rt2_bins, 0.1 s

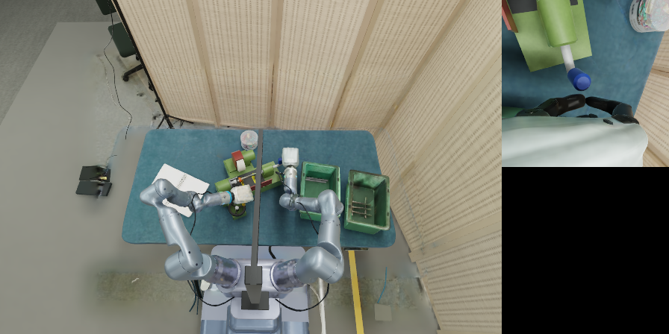R 584 -140 162, 34 7 -94, 91 21 35, 0, tips 2 108 95, -19 116 128, -26 79 87, -42 75 79, -59 69 78. L 361 69 112, 6 6 -100, 16 -99 -5, 34, tips 3 90 120, 21 121 145, 30 69 105, 44 68 91, 58 62 77. Camera -152 -7 1407, 48 3 -88, 3 -100 -2

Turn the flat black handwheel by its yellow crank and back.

0 128 128 128 128 128 128 255 128 128 128 128 128 128 128 128 128 128 128 128 128 128 128 128 128 126 128 128 128 155 128 128 128 128 128 128 128 128 128 128 128 128 128 128 128
